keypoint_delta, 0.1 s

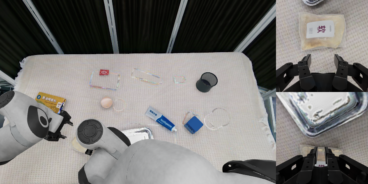R -188 773 106, -19 98 6, -31 0 -95, 17. L -327 777 152, 21 97 -8, -36 0 -93, 51. Camera 857, 1 91 41, 100 -1 0

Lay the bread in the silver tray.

R498502501498499495501499504 L499501501503500504500500496
